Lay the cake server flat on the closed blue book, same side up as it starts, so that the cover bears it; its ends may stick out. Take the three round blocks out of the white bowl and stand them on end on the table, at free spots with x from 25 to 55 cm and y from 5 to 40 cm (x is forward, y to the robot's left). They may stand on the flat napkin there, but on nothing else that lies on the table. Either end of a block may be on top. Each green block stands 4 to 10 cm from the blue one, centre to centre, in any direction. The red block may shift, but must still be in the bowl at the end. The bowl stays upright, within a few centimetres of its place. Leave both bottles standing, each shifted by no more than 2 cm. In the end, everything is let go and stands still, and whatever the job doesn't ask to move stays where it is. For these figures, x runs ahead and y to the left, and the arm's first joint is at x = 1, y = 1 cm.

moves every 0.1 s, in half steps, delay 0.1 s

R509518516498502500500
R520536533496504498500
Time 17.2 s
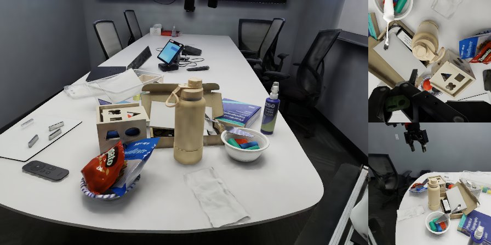C526 R512506398493599513438505421088e621439328

R532556552496506498460
R539568564496506498460
R543572570496504498460
R532552552498502498460
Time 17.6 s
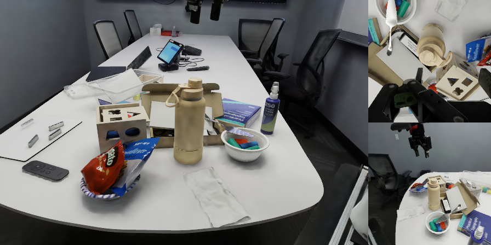C526 R517516407495599509435504424062e619439330

R534550552498502498460
R536550552498502498469
R541558560498502498477
R536548550500502498486
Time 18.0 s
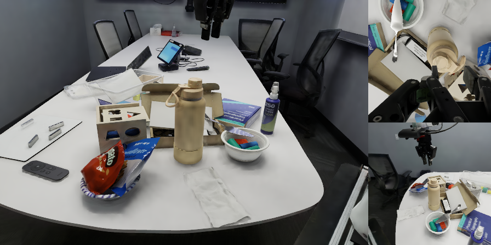C526 R521522412496600507433503426030e617438333

R538552552500502498500
R538554554500502498500
R543562560498502498500
R536548550
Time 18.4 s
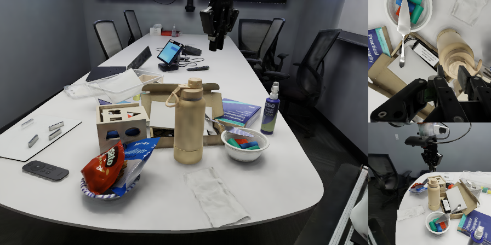C526 R526530419497600506431502427025e615438336

R536554552498500498500
R536558552498502498500
R539566556
R532554546
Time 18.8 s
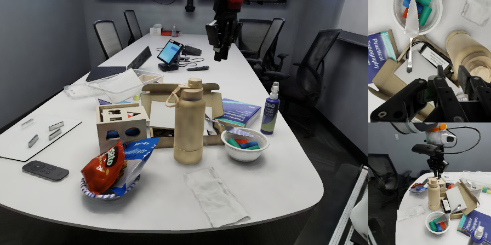C526 R530538426498600504430501429025e612438340

R530558545498502498500
R528564545
R530574551498502498500
R524560541
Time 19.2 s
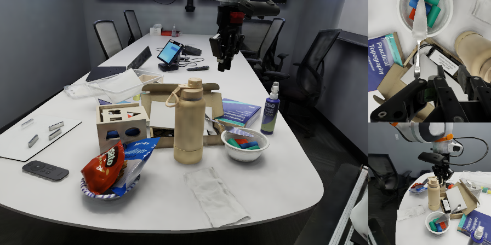C526 R535548433499600502428501431025e608438345

R522566541498502498500
R518570541498502498500
R518580545496502498500
R514564537
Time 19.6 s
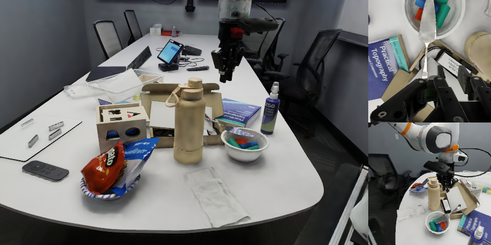C526 R537557437500600501427501432025e604439351

R510568539496502498500
R504572538496504500500
R500580542
R498564536
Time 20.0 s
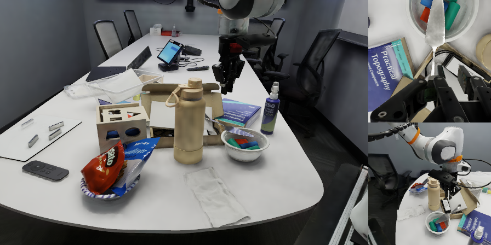C526 R539568441502600499425501434025e598441358

R498568534496502500500
R497564530
R495560530496502500500
R495556528
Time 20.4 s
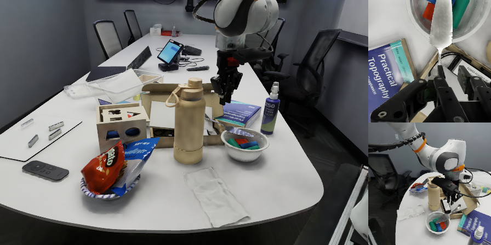C526 R539579444504600498424501435025e592445365

R495546526
R497538522
R497530516498502504500
R497524514
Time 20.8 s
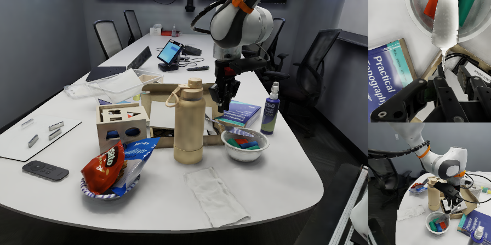C526 R539585445504600497424501435025e589447369

R497520512
R499518512
R499518512
R500518510
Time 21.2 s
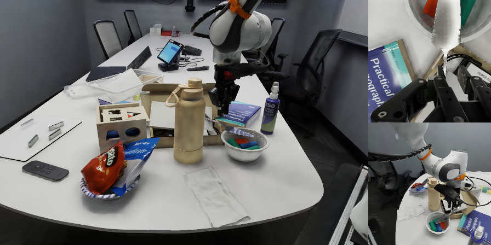C526 R539588446504600496423500436025e588448371

R498512510
R498508510
R498502510
R498500510
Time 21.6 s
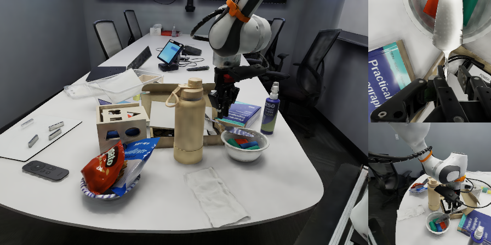C526 R539590446504600496423500436025e587449372

R498498508
R498498508
R500500508
R500500506
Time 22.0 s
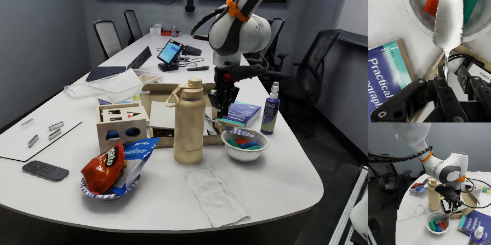C526 R539590447503600496423500436025e587449372

hold
hold
hold
hold
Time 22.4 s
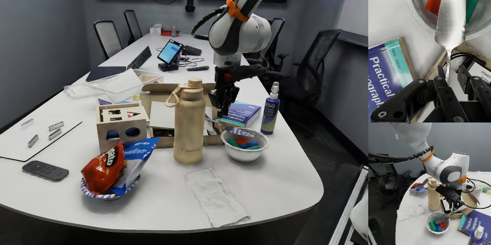C526 R539590447502600496424499435025e586450373

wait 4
R502516494
R502528490
R505538488
R507536486500502498500
R507532488
R506526490
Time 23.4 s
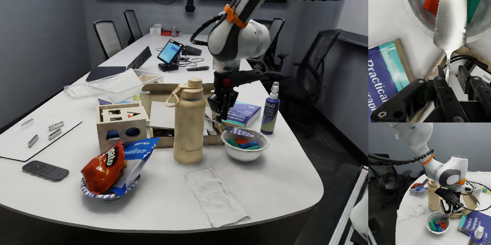C526 R539595447503600496424499435025e585451375

R504522490
R504520490
R504520490
R504520490
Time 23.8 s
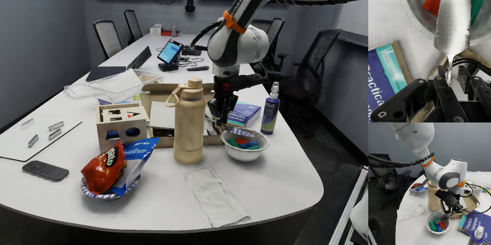C526 R539598446503600496424500435025e584453376

R504514490
R504510490
R504504490
R504500492
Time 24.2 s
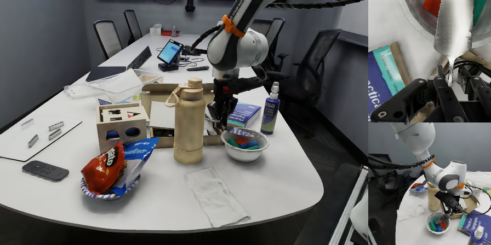C526 R539600446503600496424500435025e583453377

R504500492
R504500492
R504500492
R504498492
R502496494
R500496496500502500475
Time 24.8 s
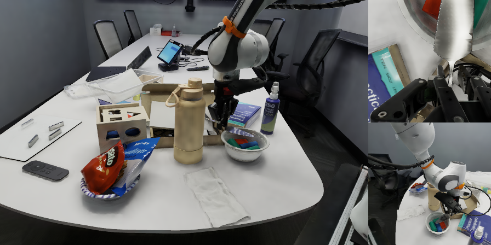C526 R539601446503600496423500436025e583453377

R500494498502502500475
R500494498502500500477
R500494498500500500487
R500496498500500500493
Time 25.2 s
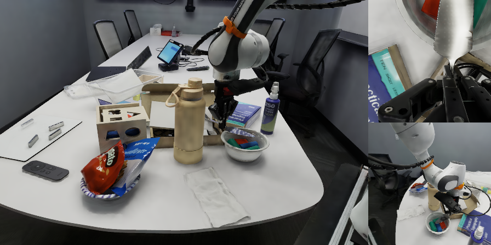C526 R539600445503600496423500436007e583453377

R500496498500500500493
R500498498500500500493
hold
hold
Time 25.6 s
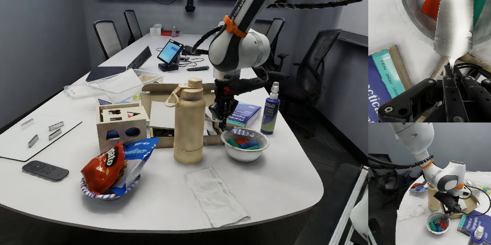C526 R539600445502600497423500436007e584452375

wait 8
R504472498
R508446496
R519408519
R530380541
R543374576
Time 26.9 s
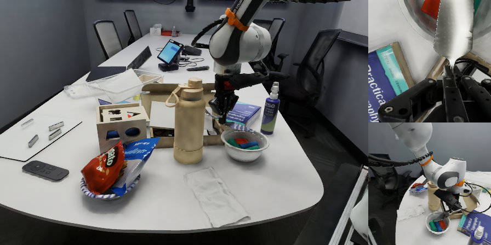C526 R540591447501600497422499437007e587450373

R547382606500496498493
R547414616500494498493
R541448614500492498493
R533472610498492496493
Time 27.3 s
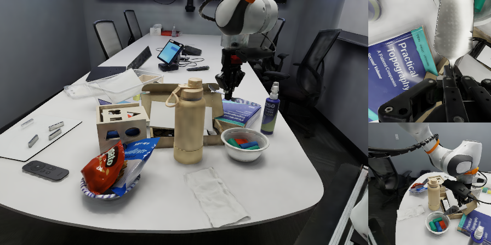C526 R546573462500600499421500438007e592447371

R522492583496492496493
R516504589496492496493
R516512595496492498493
R519514607496494498493
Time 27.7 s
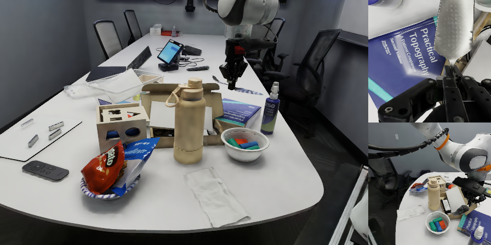C526 R549571473501600500422501437007e591450376

R518514591496494498493
R518522593496494500493
R516532595496494500493
R519538603496494500493
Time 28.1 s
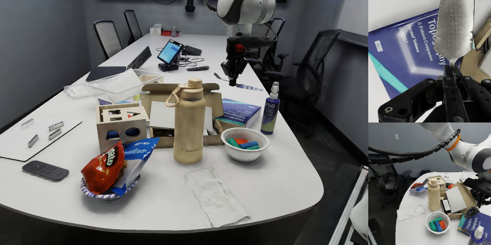C526 R552572485501600501422501437007e590455383

R516536587496494500493
R518554581496494502493
R519568573496494502493
R523582573496494502493
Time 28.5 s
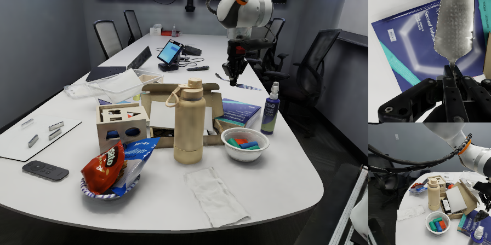C526 R555578494501600500422501437007e588461390

R517570561496494502493
R514580549498492502493
R510580539500492502493
R507582530500492502493
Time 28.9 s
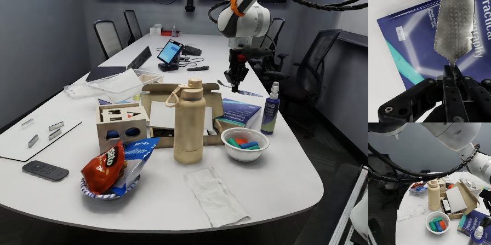C526 R559587498502600499422501437007e587466396

R505576526500494504493
R505564524500494504493
R503554524500494504493
R501546522500494504493
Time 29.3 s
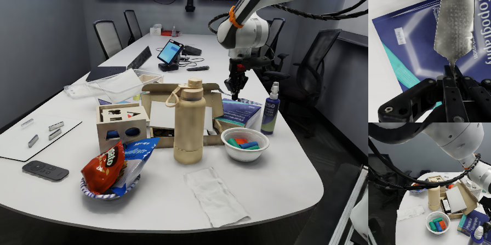C526 R560595499502600499422501437007e586470399

R499542520502494504493
R499540520502494504493
R499538518500494504493
R499538516500494504493
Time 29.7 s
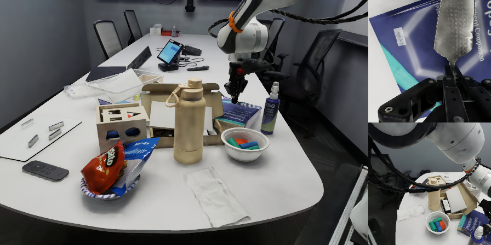C526 R560598499502600499423501437007e586472400

R499538516500494504493
R499532518500494504493
R499528518500494504493
R499522518500494504493
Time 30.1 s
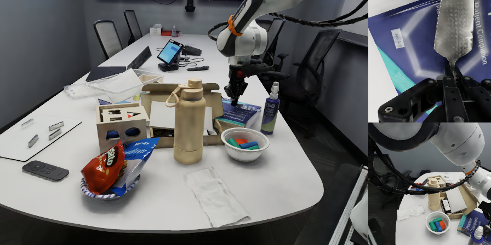C526 R560600499502600499423501437007e586473401

R499520518500496504493
R499518516500496504493
R499518516500494504493
R499518514
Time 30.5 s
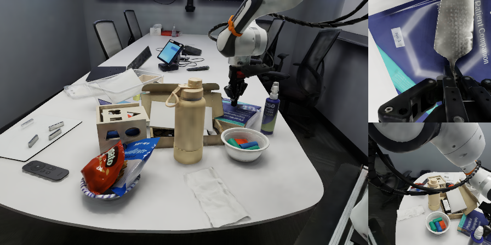C526 R560601500501600499423500436007e586474402

R499514512
R500508506
R498502502
hold
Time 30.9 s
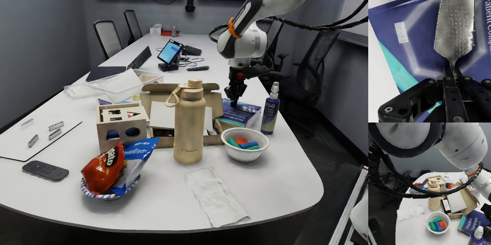C526 R560602502500600499424499435007e586476403

R500502496
R500502496
R500502496
R500502496
R500502496
R500502496
R500502496
R500502496
R500502496500502500519
R500502496500502498519
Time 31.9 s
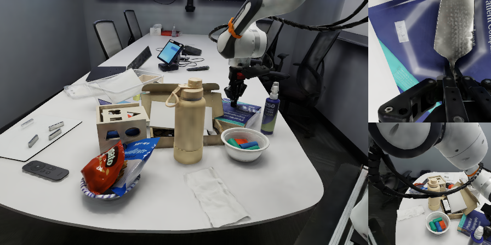C526 R560602502500600499424499435007e586476403

R500502496500502498519
R504502498500502498510
R508502498
R508502498
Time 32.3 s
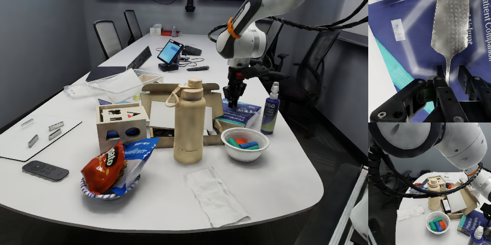C526 R559602502500600499425499434026e586476403

R508502498
R508502498
R508502498
R506502498
R504502498
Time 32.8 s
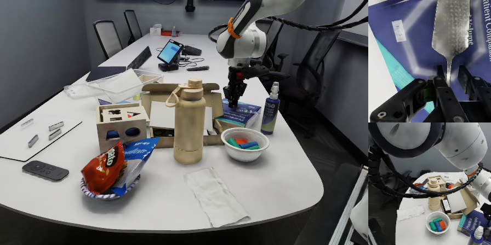C526 R559602502500600499424499435026e586475403

R504502498
R504502498
R504502498
R504476498
R502450498
R505418472496502500500
R505390446490504502500
R502388416486506501512
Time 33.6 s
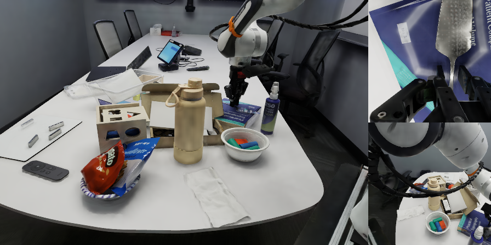C526 R561599501500600498423499436026e587473401

R499396396482508501512
R497414386482508501509
R496438408486506501500
R492452408486506503500
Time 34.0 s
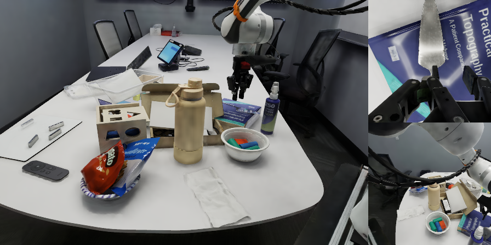C526 R561589489500600490421494440038e589464394

R490458403484508503500
R487460393482510505500
R484460413486508505500
R480460411486508505500
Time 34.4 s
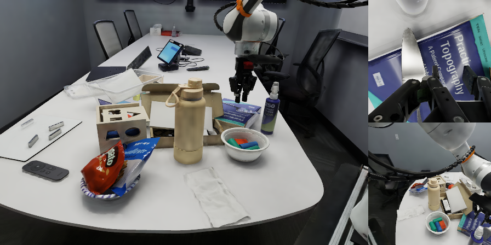C526 R562588477499599483418490444038e590459390

R476464407484508505500
R473466395482510505500
R476468417486508505500
R474470415486508505500
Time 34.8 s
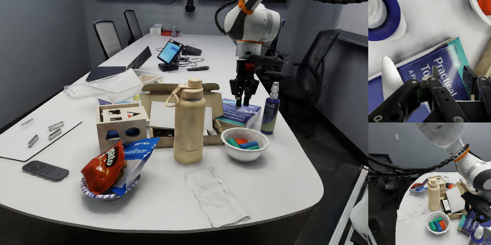C526 R560588465498597475416485448038e591456386

R474472411486508505500
R473474401484510505500
R476472419488506505500
R474474417486508505500
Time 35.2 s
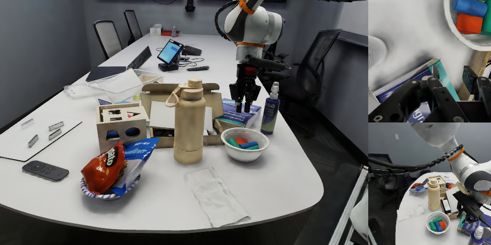C526 R558590453496595469414481453038e591454383

R472478415484508505500
R468484404482510505500
R473480425488508505500
R471486429488508505500
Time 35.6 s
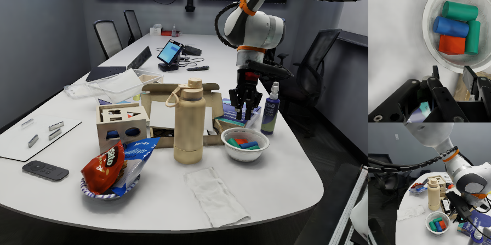C526 R556592441494592461412477459038e592452381

R471490437488508505500
R471494441490508506500
R470494447490506504500
R472492459494504504500
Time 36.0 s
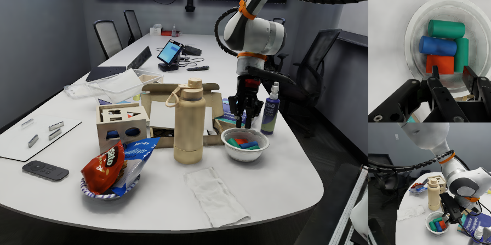C526 R555595431492589456411474464038e591452380

R473492473496504504500
R473494485
R474496495
R474500501
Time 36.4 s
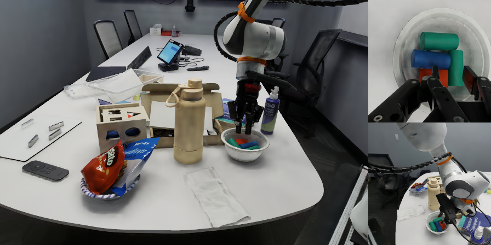C526 R554597427491588453410473466038e591452380

R474502501
R472504503
R472504503
R474498505
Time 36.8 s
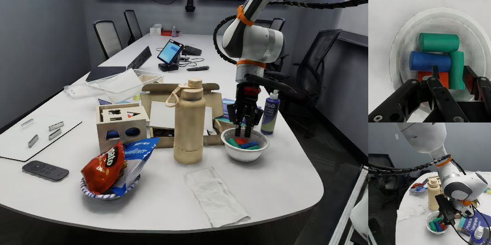C526 R553599426491588453410473466038e590453381

R476492507
R476488507
R478484509
R480484509
